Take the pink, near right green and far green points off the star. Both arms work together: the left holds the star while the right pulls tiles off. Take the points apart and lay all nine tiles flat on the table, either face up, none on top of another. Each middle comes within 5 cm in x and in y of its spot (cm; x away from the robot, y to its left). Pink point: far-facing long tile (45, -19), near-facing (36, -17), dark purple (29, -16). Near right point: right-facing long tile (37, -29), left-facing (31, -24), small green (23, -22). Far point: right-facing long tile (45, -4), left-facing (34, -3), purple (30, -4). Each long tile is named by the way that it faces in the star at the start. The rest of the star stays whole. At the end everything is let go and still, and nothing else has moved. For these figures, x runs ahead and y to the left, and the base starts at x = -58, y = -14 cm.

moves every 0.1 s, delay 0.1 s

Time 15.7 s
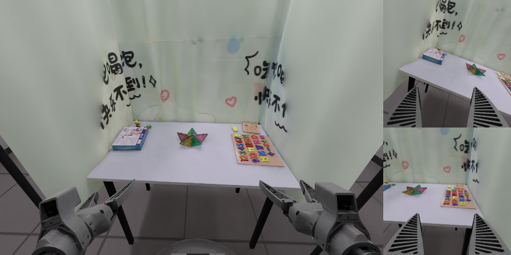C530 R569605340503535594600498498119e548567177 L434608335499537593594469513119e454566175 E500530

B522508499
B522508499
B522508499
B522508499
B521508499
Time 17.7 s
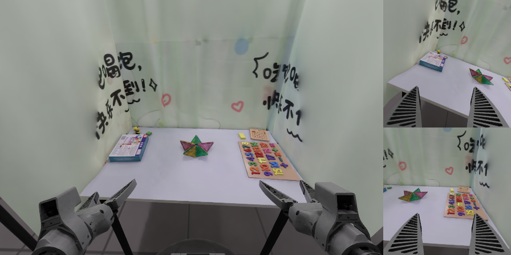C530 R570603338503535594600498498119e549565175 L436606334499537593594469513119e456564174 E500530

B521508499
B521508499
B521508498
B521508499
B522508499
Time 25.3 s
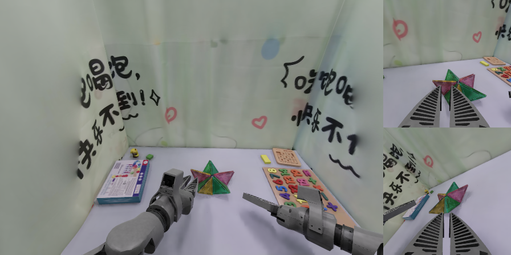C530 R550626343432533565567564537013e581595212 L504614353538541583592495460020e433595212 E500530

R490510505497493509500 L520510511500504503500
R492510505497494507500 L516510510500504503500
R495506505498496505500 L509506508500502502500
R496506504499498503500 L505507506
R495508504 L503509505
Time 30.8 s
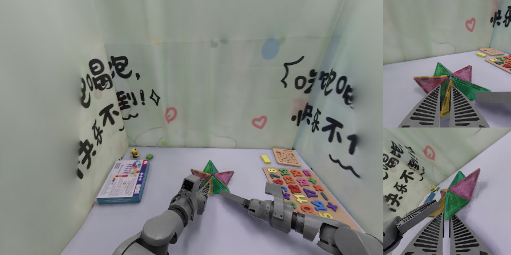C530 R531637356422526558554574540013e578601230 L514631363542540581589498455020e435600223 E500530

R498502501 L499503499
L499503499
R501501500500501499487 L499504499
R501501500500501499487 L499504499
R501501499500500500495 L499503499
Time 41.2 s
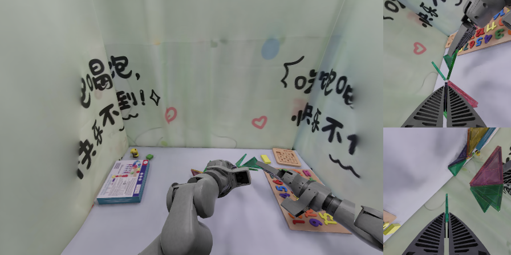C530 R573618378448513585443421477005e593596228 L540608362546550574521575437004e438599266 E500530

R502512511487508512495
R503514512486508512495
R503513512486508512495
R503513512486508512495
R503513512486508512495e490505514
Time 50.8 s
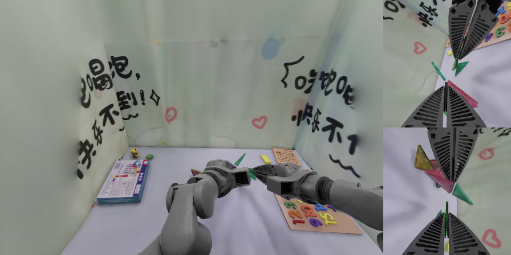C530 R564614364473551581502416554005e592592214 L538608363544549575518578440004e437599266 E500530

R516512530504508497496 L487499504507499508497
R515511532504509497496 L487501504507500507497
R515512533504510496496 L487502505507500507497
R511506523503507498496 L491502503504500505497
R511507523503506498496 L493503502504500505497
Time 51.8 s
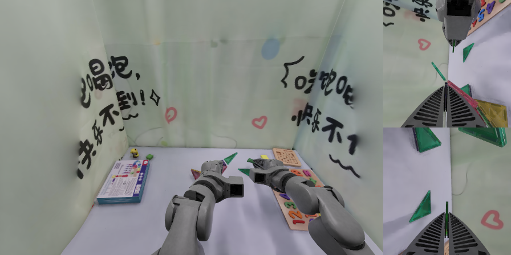C530 R575626389498544590505410544005e582600228 L530607366534540585502590456004e431598266 E500530

R512511528504508497496 L496501501506500507497
R510507522503506498496 L496501502505500506497
R508506517502505499496 L497502502505500505497
R506507513502504499496 L497501501505499506497
R504507511501503499496 L497502500504499506497
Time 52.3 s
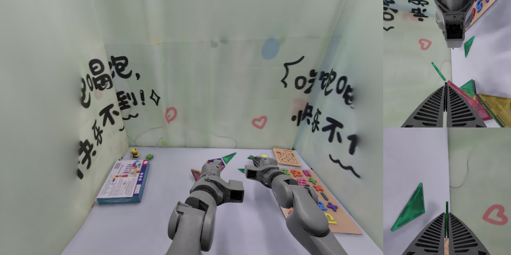C530 R580631400510539592506408538005e576603236 L528606367529535589492594466004e431598266 E500530

R504506509501503499496 L499503500503500504497
R503504508 L499502500503500503497
R502503504 L498502500502500502497
R501503502 L499503500
R500505501 L499503499
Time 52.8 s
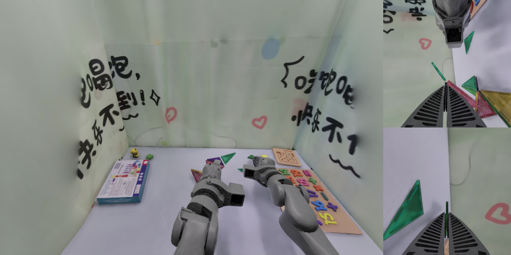C530 R582633403513538592506407537005e573603239 L528606367528532591489595470004e431598266 E500530

R499506500 L500503499
R498506500 L500503499
R497507500 L500503499
R497505500 L500502499
R497503500
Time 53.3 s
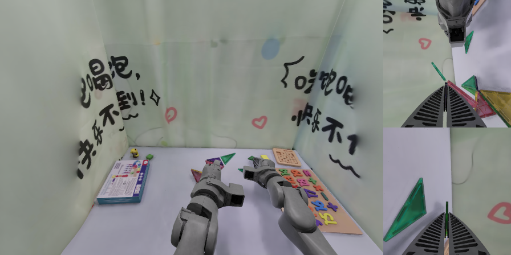C530 R583635403513538592506407537005e573603239 L528607367528532591489595470004e431598266 E500530

R497501500
R497501500
R497500500
R497500500
R497500500
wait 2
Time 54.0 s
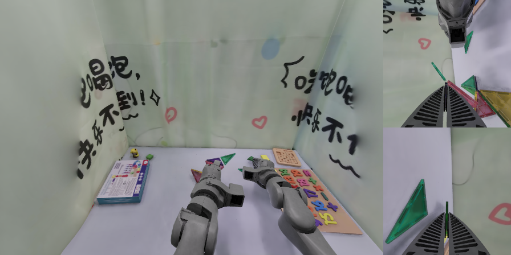C530 R582636403513538592506407537005e573603239 L528607367528532590489595470004e431598265 E500530

hold
hold
R500500500500500499520
R500500500500500499520
R501500500500501499516
R502500500
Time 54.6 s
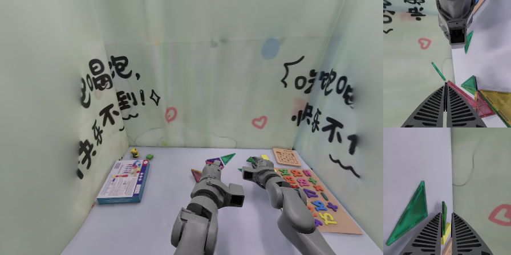C530 R581636403513538592505407537023e573603239 L528607367528532590489595470004e431598265 E500530

hold
R502501500
R502501500
R501503498492500501500
R500504496484500503500
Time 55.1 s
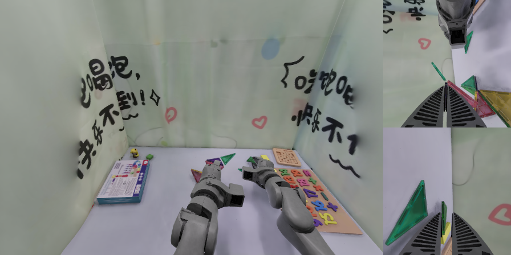C530 R581638402513543589506410542023e573603239 L528607367528532590489595470004e431598265 E500530

R499495486490500502500
R498491476
R495488470500498499500
R494480471500495498500
R487474475501488496500
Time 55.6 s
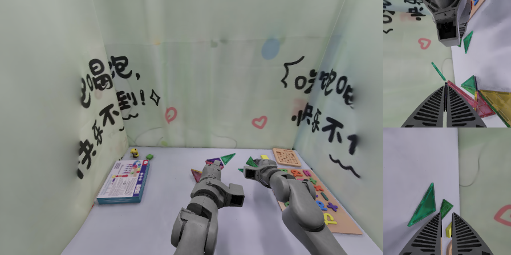C530 R580633393511550586506413549023e577602236 L528607367528532590489595470004e431598265 E500530

R478477475500482495500
R475478475500480494500
R475478475501479494500
R475478475501479495500
R474479475501479494500
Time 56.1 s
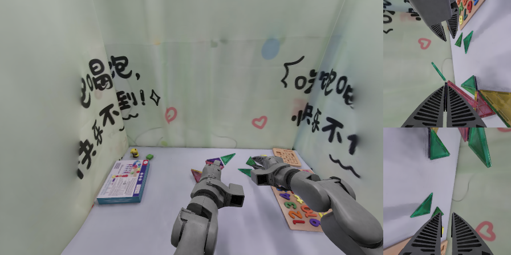C530 R571619383489548587485412546023e592596226 L528607367528532590489595470004e431598265 E500530

R473478475501479494500
R473479474501479494500
R474478474501479494500
R474479475500479494500
R474478475501479495500
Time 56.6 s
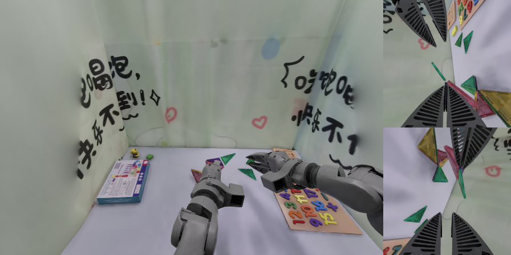C530 R558605370461548579461414533023e608586225 L528607367528532590488595470004e431598265 E500530

R475479475501479494500
R480489485500485496500
R487497495500492498500
R491499500500496499500
R491499500500496499500
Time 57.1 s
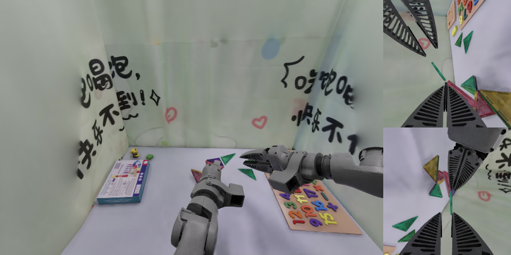C530 R550600365449550570450417522023e617580230 L528607367528532590488595470004e431598265 E500530

R492499500500497499500
R492499500500497500500
R492499500500497500500
R493499500500497500500
R495499499
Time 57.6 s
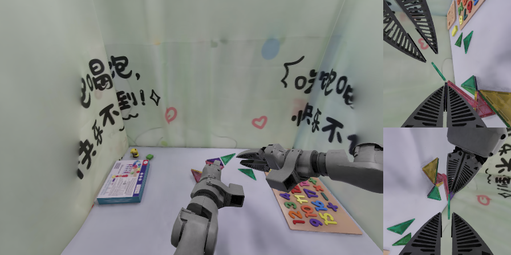C530 R547600365446551568448417520023e618579233 L528607367528532590488595470004e431598265 E500530

R497499499
R497499498
R497499498
R497500499
R498500499
hold
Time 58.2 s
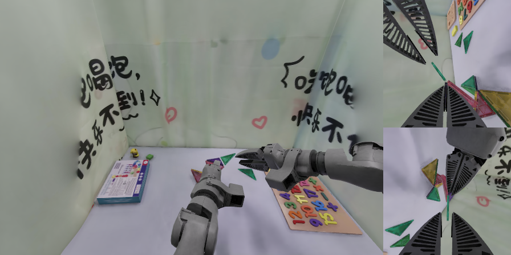C530 R547600365446550567448417520023e618579234 L528607367528532590488595470004e431598265 E500530

hold
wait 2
R493505505502500500500
R485509511
R486509515
R492506518
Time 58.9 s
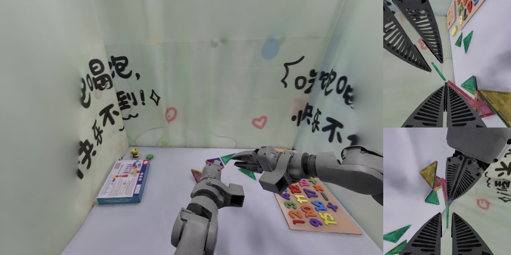C530 R542603366445550567448417519023e617580235 L528607367528532590488595470004e431598265 E500530

R497504513
R500501509
R501500505
R502500503
R502500502501501500477
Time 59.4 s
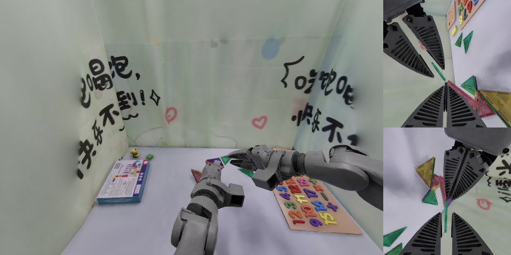C530 R539604370445549567448417518023e617581239 L528607367528532590488595470004e431598265 E500530

R502501502501501500477
R502501501500501500494
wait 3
R501499501
R501497501
R501495502
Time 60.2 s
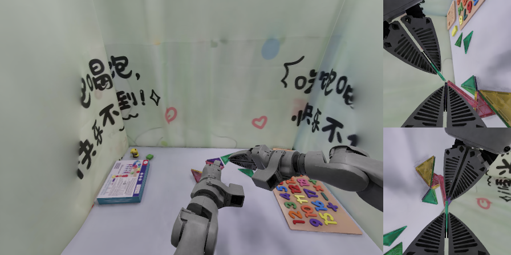C530 R540604371445549568448416518004e617581238 L528607367528532590488595470004e431598265 E500530

R502492502
R503489504
R503488504
R513494503500502502497
R524501504500504504497
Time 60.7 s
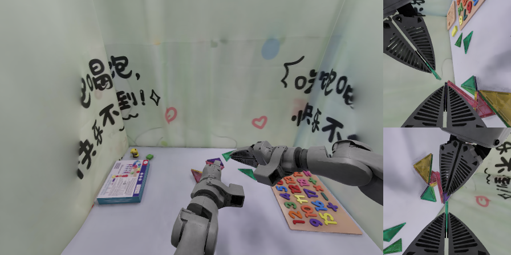C530 R543600373447548570449416519004e617581238 L528607367528532590488595470004e432598266 E500530

R524517497498505506497 L501501505497498496497
R522527493498506507497 L501502510494497491497
R521532491498506507497 L503501513493497489497
R521533490498506507497 L503498513494497489497
R521532491498506507497 L503497512494497489497
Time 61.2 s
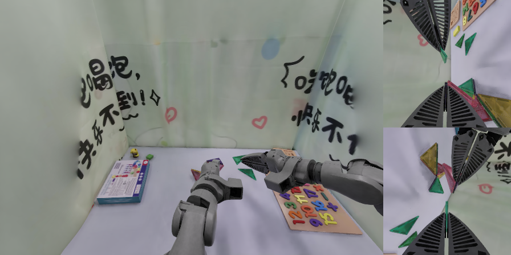C530 R555609372449544574460412525004e613583229 L528609370528537588500592461004e433598266 E500530

R521532491498506507497 L503497512494497489497
R514522493498504504497 L503496508497498493497
R514522493498504504497 L503496507497498493497
R517525493499505505497 L503499508494497491497
R519529492499505506497 L502499509494496490497
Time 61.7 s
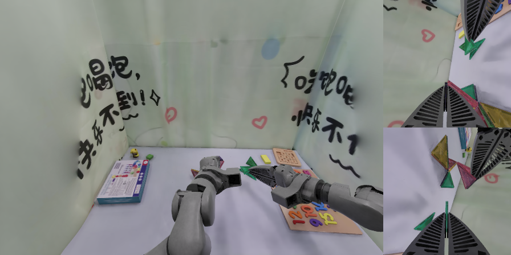C530 R564621370453541578471409530004e608585221 L528609375530541586516587453004e436599267 E500530

R511521493499503505497 L503499506496498493497
R507518494499502503497 L502500505496498492497
R505516495499502503497 L502500504495498491497
R505516495499501503497 L502498504495498492497
R503513495499501502497e500499497 L502498503496498493497
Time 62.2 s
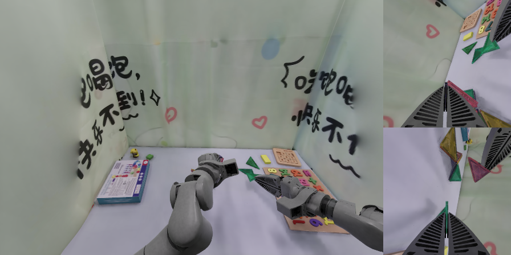C530 R572631368456539581480408533004e605586218 L529609378533544584531579446004e440600267 E500530

R501509496 L502498502497498495497e508503495
R499508497 L502498502497498494497
R498508498 L503499502496498493497
R498507499 L503500501496498493497
R498506500 L502499501496498493497
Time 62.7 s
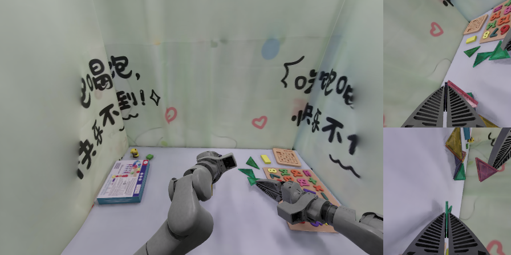C530 R572635367456539581481408534004e605586217 L529609379534546582540572443004e443600265 E500530

R497505500 L502499501496499494497
R496502499 L502498503494497490497
R496500499 L503499504491496485497
R496499499 L503498502494497489497
R496499499 L503497500498499496497
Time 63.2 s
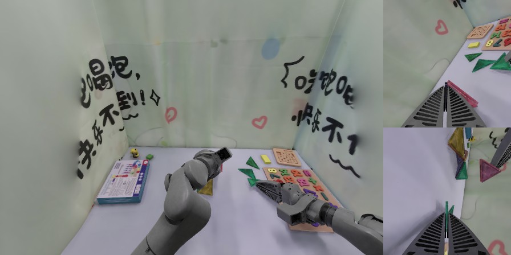C530 R573637367457539581481408534004e604587217 L529609381538549579554557438004e447601263 E500530

R496499499 L502498499
R496499499 L501498500e503501496
R497499500 L502497500
L501498500
hold
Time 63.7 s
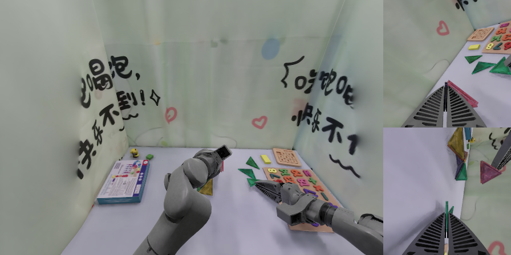C530 R572637367456539581481408534004e604587218 L529609381539549578555556438004e448601262 E500530

hold
hold
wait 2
R500500500500500500517 L500500500498499496497
R500500500500500500517 L500500500496498493497
R501502498493500497514 L502499499494497490497
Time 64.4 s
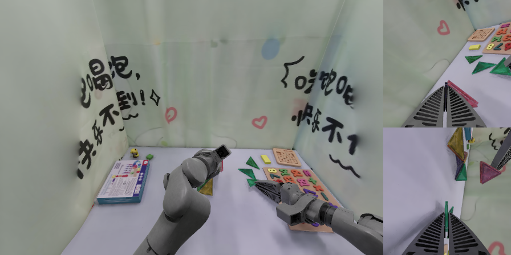C530 R572637367456539581481408534018e605586218 L529609381540549578558552437004e450602261 E500530

R502504497486500493500 L502499499494497490497
R508496490491500494500 L502499499494497490497
R513492482498500497500 L503500498494497490497
R501487477501501498500 L503500498494497490497
R487478480504502497500 L502499498494498490497
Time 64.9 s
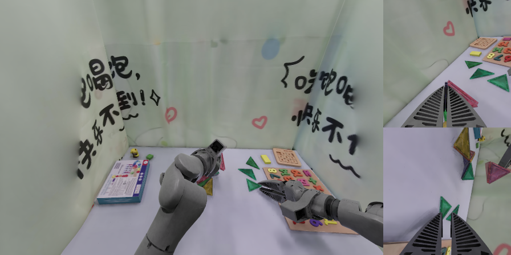C530 R574635361459550576474414543019e606584215 L529609381543550575568536437004e454602259 E500530

R489484488503502497500 L501499499496499493497
R485488492505502496500 L502499499496499495497e510500496
R477486495508503494500 L503500499496498494497e511500496
R467482494509503494500 L502500500496498493497
R481487497505503497500 L501501499497499496497
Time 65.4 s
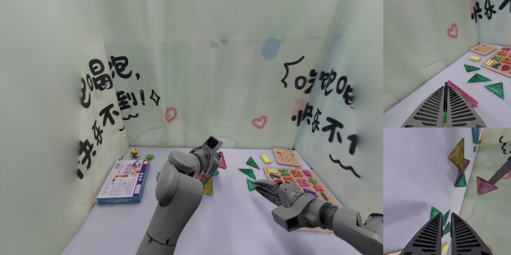C530 R563627357467545583466412534019e599583204 L529609381547550573574524437004e458602257 E500530

R482486497506503497500 L501500498497499496497
R477486496508503494500 L502499499497499494497
R469481495509503494500e479498482 L502499499496498493497
R483487497505502497500 L502499499497499495497
R484486497506502497500 L502499499497499495497
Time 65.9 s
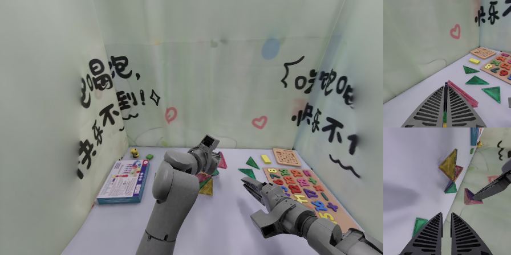C530 R551620356472537589460412525019e589583196 L529609381549550572577515437004e460602256 E500530

R479485497508503495500 L502499499497499495497
R476484496507503496500 L503499498497499495497
R484486498506503497500 L502499499497499495497
R493492499503502498500 L502500499498499497497
R495495503502502499500 L502500499e495500503
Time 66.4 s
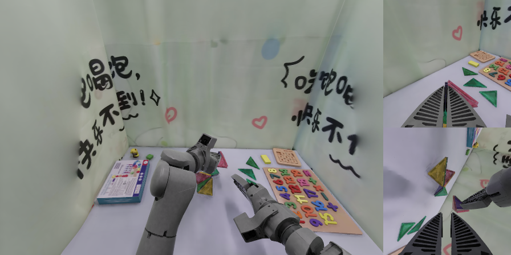C530 R542615354477530593454413517019e583583193 L528609382550550571579508439004e462602255 E500530

R493496506503502498500 L502500499e493501504
R493497508503501498500
R496497507 L501498500
R497497505502501499500
R497498504
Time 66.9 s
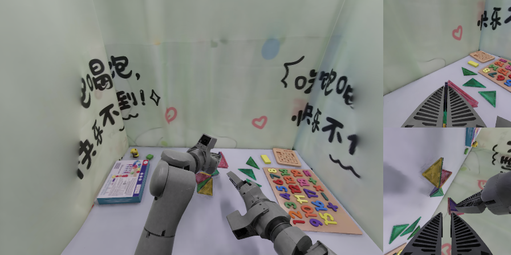C530 R537613356479527594451414514019e579585194 L529609381551550570579507439004e461602256 E500530

R498499504
R498498504501502499500
R498499504
R499499503
R501499502
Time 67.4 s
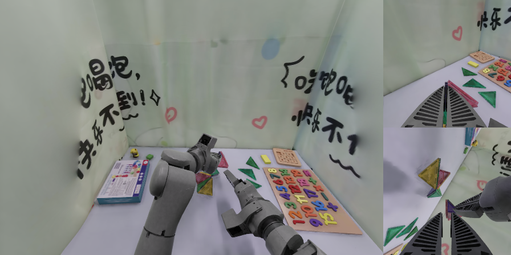C530 R535613358480526595450414513019e577587195 L529609381551550571579507439004e461602256 E500530

R502500501
R502500501
R502501501
R502501500
hold
hold
